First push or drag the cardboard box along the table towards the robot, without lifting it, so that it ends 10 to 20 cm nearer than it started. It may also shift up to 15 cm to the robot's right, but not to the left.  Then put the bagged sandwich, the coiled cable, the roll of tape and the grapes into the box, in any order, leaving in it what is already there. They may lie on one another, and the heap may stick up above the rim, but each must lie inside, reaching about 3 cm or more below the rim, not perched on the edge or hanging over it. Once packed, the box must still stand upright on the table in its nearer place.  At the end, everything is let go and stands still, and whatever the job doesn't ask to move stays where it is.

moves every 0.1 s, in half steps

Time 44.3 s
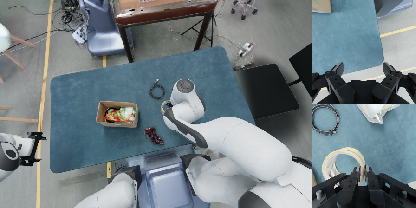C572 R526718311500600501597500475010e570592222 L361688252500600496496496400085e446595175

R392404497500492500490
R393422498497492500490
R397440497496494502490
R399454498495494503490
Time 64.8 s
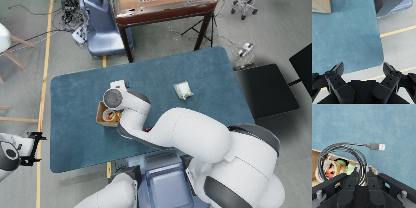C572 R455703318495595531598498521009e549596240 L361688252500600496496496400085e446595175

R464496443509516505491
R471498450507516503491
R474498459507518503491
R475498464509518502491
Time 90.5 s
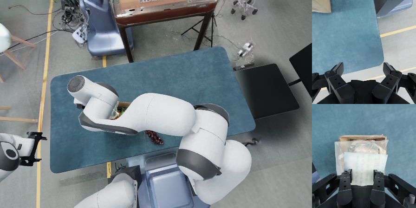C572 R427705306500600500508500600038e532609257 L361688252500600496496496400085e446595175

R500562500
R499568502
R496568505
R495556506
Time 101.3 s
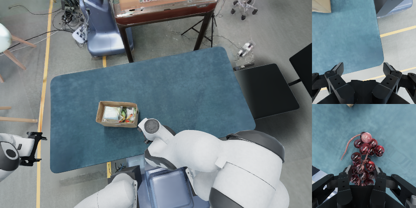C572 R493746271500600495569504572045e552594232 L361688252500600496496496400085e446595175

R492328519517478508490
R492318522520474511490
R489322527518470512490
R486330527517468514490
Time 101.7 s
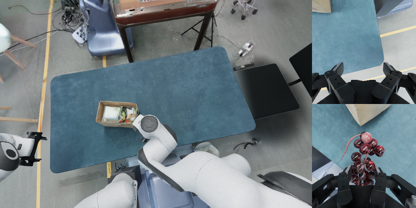C572 R489722274497600501558501581045e564593211 L361688252500600496496496400085e446595175

R467354535514468514490
R450374542511466514490
R440410549507468513490
R437438552506470512490
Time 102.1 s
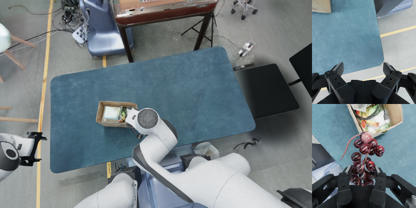C572 R481703280488599506545500589045e570594205 L361688252500600496496496400085e446595175

R435466555504474508490
R429486556502476507490
R424500559503476505490
R419506565505478507490
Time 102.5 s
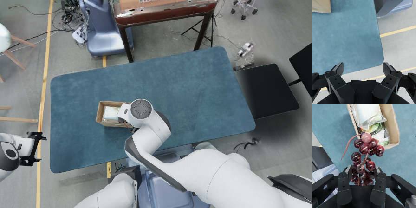C572 R472699286484599504534501594045e566593212 L361688252500600496496496400085e446595175

R416508569505478507490
R416508571507478508490
R418506570507478508490
R425504568507482508490
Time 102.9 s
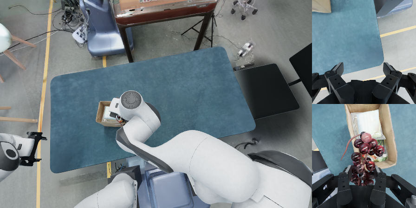C572 R460701294480598503525502597045e558593225 L361688252500600496496496400085e446595175

R442500556505486507490
R450498549505484507490
R459494544508484506490
R464492541509484508490
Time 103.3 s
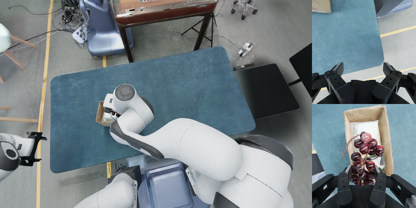C572 R452702299478597501519503598045e553594233 L361688252500600496496496400085e446595175

R471490536508486506490
R480490528508490506490
R484490526508488506490
R484490526508486506490
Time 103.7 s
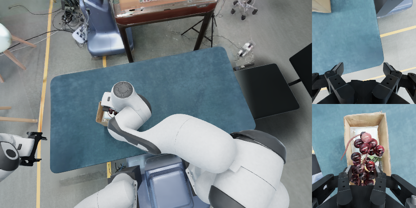C572 R449702301476597501514503599045e551595236 L361688252500600496496496400085e446595175

R483490525507484508490
R481490526507484511490
R479490526506484512490
R482490522504490511490
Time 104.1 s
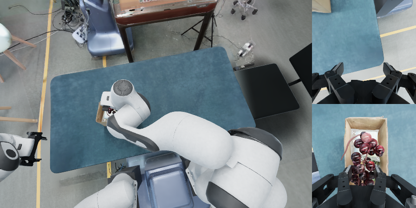C572 R447703303474597500506501600045e550595237 L361688252500600496496496400085e446595175

R488488518504494508490
R491488514505496507490
R493486512503498505490
R496486512503498505490
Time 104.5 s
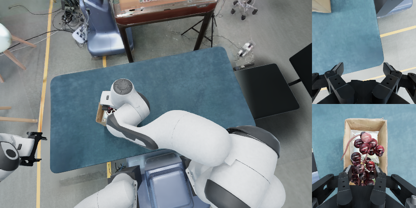C572 R446703304473596500505501600045e549596239 L361688252500600496496496400085e446595175

R497486510503498505490
R498488509503498505490
R499492504
R500494500
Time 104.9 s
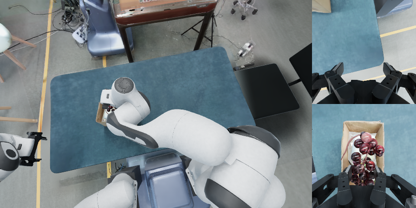C572 R446702306471596501504500600045e549596239 L361688252500600496496496400085e446595175

R499496494
R501496493
R502496494
R504498498
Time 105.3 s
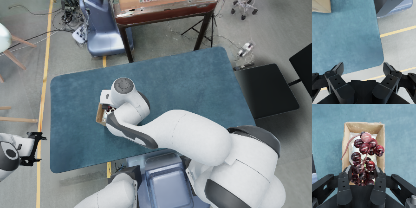C572 R445702305471596501504500600045e549596239 L361688252500600496496496400085e446595175

R506498499
R506498499
R504498498
R504498498
R505500497
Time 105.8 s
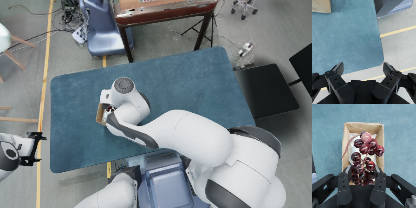C572 R445701306471596501504500600045e549596238 L361688252500600496496496400085e446595175

R505502497
R503502497
R501502498
hold
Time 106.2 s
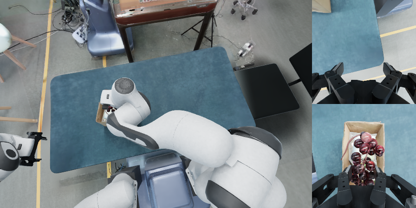C572 R446701305471596501504500600045e550595238 L361688252500600496496496400085e446595175

hold
R500514500
R500526500
R498550499
R496572502
R493584502
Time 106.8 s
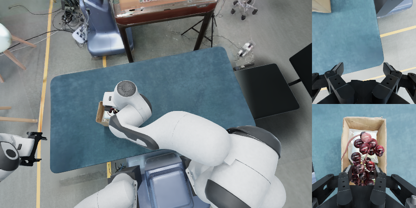C572 R447706304471596502505500600045e549596239 L361688252500600496496496400085e446595175

R489586504
R485578506
R484554507
R485544506
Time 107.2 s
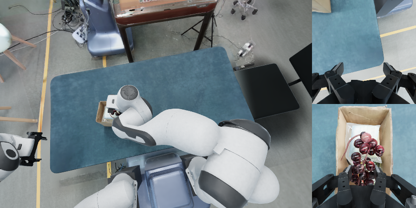C572 R448716304471596501505501600045e546598243 L361688252500600496496496400085e446595175

R485538506
R485534506
R486534504
R486532504
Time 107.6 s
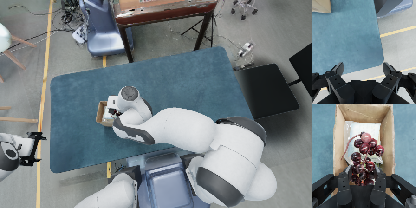C572 R447719305471596501506501600045e545598245 L361688252500600496496496400085e446595175

R486532504
R486534504
R486534504
R486530504
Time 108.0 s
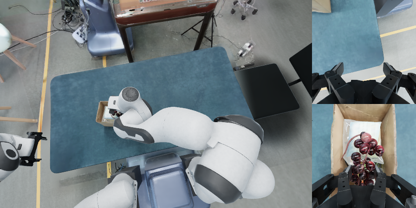C572 R447721305470596501506501600045e544599247 L361688252500600496496496400085e446595175

R487526503
R487520503501498498514
R487516503501498498513
R487514503501498498513
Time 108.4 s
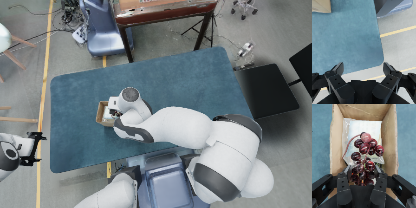C572 R447722305471596501506501600053e544600247 L361688252500600496496496400085e446595175

R487514503503498500509
R488514506
R491512505
R493508505
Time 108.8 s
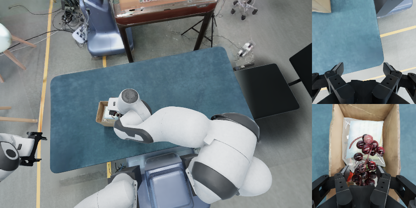C572 R446724304471596501504500600058e543600248 L361688252500600496496496400085e446595175

R495502506
R496498505
R499496504
R502496501
